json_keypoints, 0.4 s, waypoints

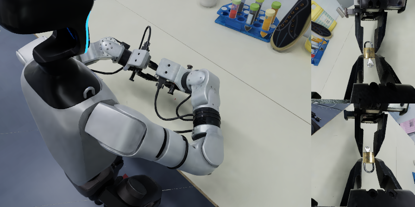R 282 8 93, 5 81 -58, 82 29 49, 23. L 274 31 93, 51 -70 -51, -84 -28 -45, 23. Camera -121 -357 669, 43 44 -79, 71 -70 0
{"right": {"points": [275.2, -90.0, 162.9, 263.8, 1.3, 82.9, 299.3, 14.1, 104.1]}, "left": {"points": [213.0, 114.5, 153.6, 255.7, 24.8, 82.9, 292.2, 37.1, 102.5]}}

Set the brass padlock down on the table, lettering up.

{"right": {"points": [275.5, -90.1, 162.2, 256.9, -1.0, 78.7, 304.7, 16.5, 107.1]}, "left": {"points": [213.8, 114.1, 153.8, 266.1, 27.7, 88.3, 283.0, 33.3, 97.4]}}
